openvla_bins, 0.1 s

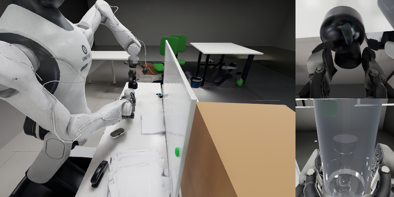R -137 2 1071, 5 -23 97, -100 -3 5, 83. L -131 -146 1143, -14 85 50, -12 49 -86, 43. Camera 646, 0 -87 -49

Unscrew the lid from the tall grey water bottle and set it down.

128 128 128 128 128 128 131 128 139 134 128 128 128 46
